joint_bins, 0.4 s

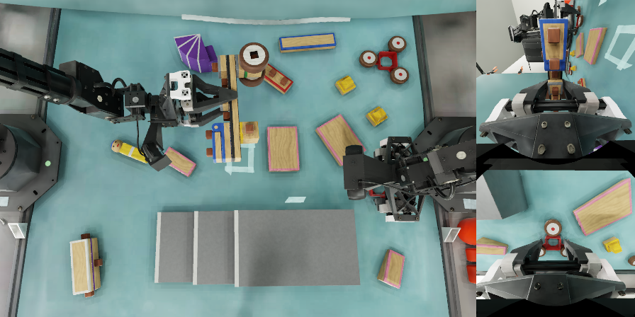R joints 15 -15 62 0 43 16, -47 -290 25, -1 0 -100, 100 -2 -1, 53. L joints 18 17 52 15 -70 85, 94 18 131, 7 -100 -1, 0 1 -100, 31. Camera -131 8 668, 21 -1 -98, 0 -100 1

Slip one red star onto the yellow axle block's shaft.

129 133 128 128 124 129 206 128 128 128 128 128 128 1
